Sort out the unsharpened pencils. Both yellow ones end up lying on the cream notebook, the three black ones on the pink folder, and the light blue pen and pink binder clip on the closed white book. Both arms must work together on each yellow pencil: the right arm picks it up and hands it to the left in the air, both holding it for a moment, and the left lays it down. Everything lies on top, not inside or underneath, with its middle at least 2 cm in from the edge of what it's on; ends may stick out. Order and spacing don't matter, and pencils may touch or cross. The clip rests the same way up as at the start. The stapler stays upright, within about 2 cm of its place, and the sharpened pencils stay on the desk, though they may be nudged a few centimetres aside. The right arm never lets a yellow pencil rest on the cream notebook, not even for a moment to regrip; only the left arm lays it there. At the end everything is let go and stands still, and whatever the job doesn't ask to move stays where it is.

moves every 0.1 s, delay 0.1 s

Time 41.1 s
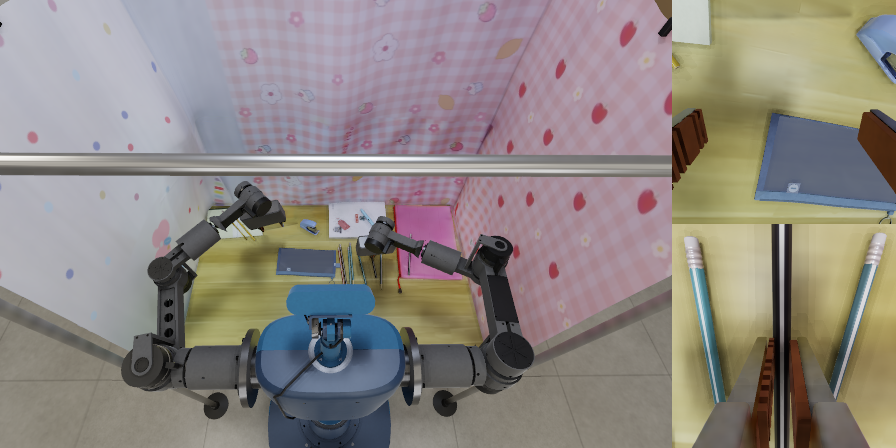C556 R540788409498598517599500510006 L443769425513597521597483518068

R553493525500503500494
R556497526500503500494
R556498526500504500494
R556498525500504500494
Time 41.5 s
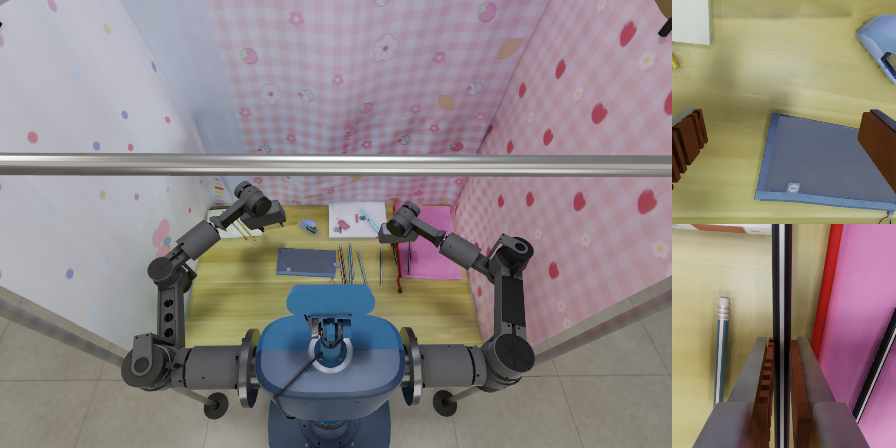C556 R563786420499599517600500506006 L443769425513597521597483518068

R556498525500504500494
R549502523500504500494
R541507519500503500494
R523517511
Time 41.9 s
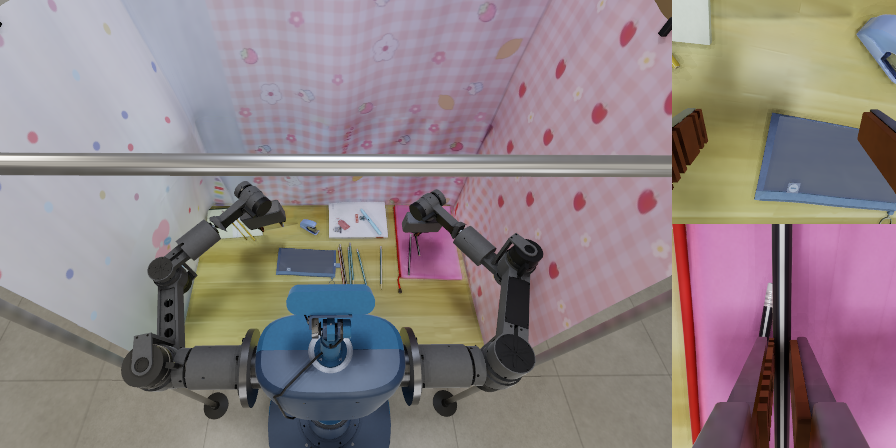C556 R584787430500598517600500502006 L443769425513597521597483518068

R508526503
R501522500
R500516500
R500508500
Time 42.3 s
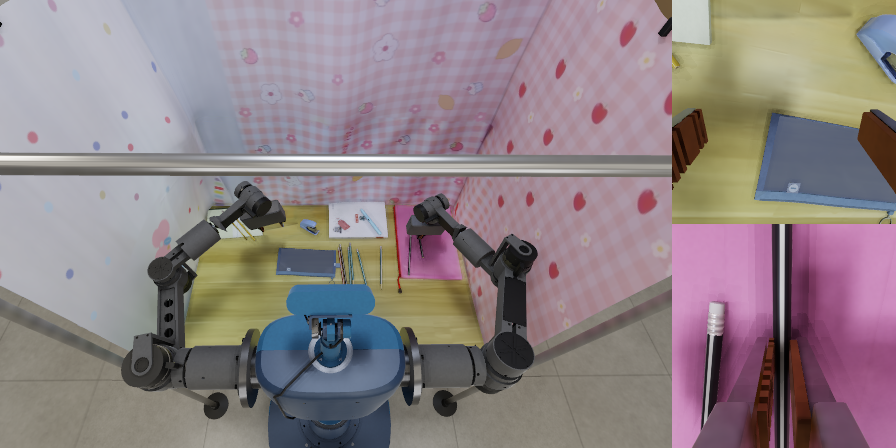C556 R586796431500598517600500501006 L443769425513597521597483518068

R500502500
hold
hold
hold
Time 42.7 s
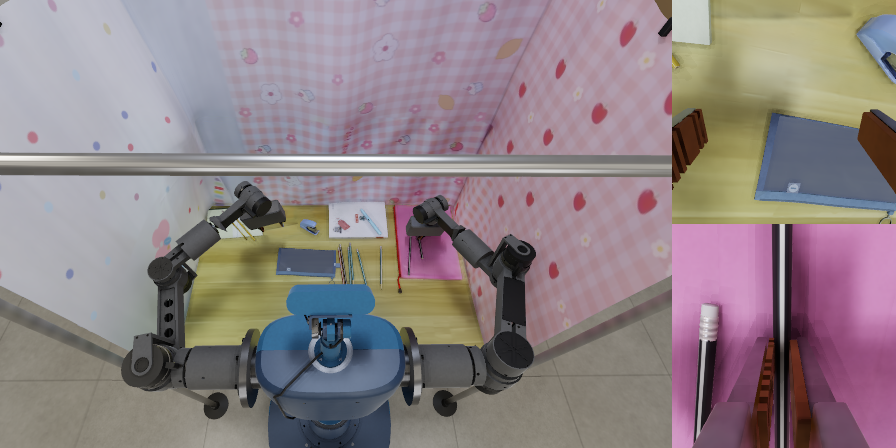C556 R586796430500599517600500501006 L443769425513597521597483518068

R500500500500500500514
R500500500500500500513
hold
hold
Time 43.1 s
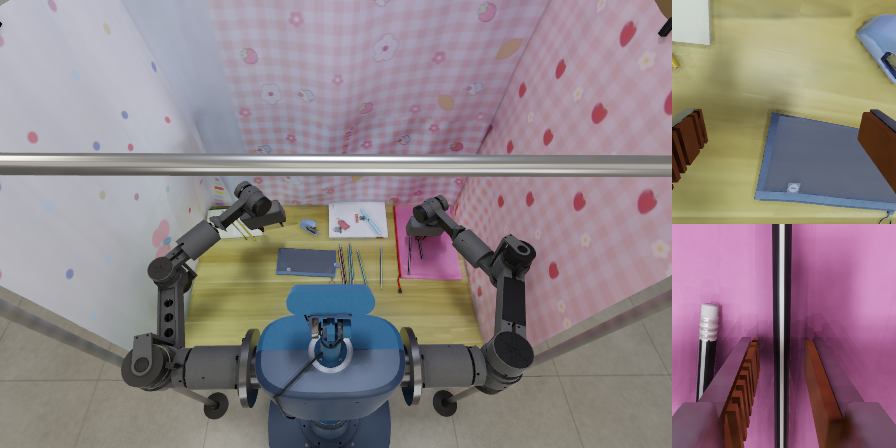C556 R586796430500599517600500501019 L443769425513597521597483518068

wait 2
R499488500
R498476500
R485472497502500501500
R473473494503499501500
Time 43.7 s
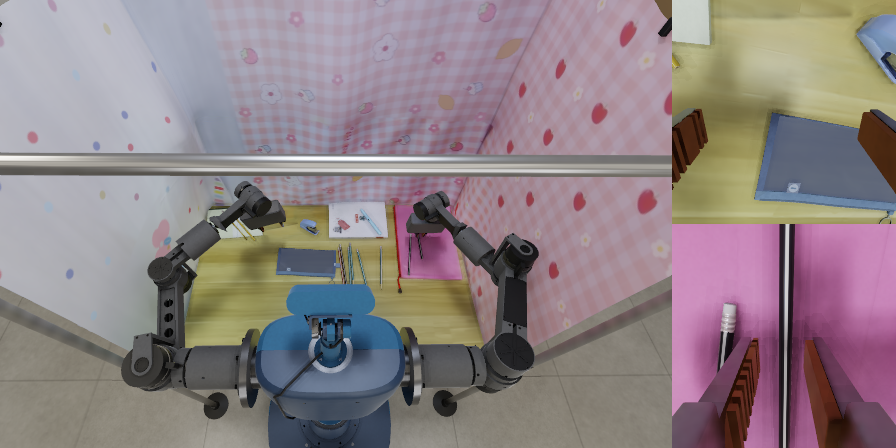C556 R583788430499598518600501501019 L443769425513597521597483518068

R460483492505498500500
R451493490506498500500
R445497488506497500500
R442496488506497500500
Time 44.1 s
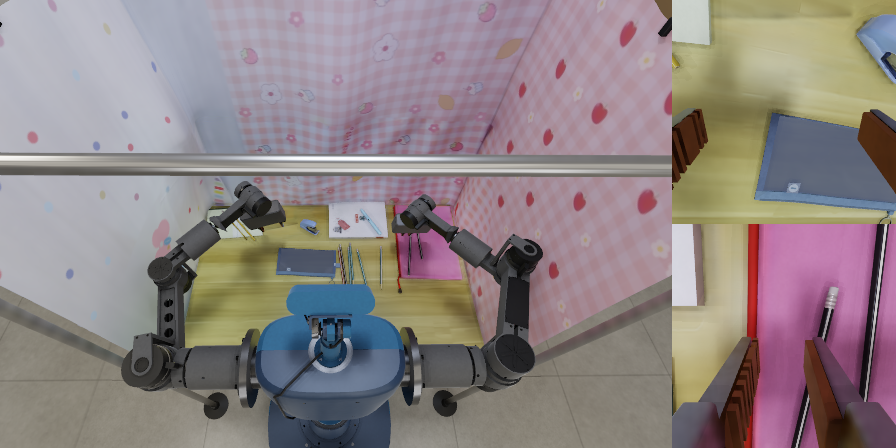C556 R564783426499597526600501503019 L443769425513597521597483518068

R441496488507497500500
R441496487507497500500
R441496487506497500495
R441496487506498500495
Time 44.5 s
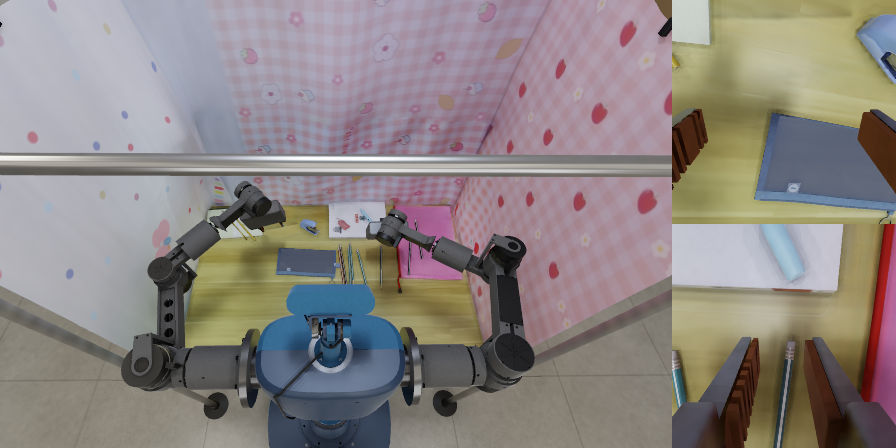C556 R539781421497594535600501507016 L443769425513597521597483518068

R440496487507497501500
R440497487507497500500
R447503490506498500500
R450509492505498500500
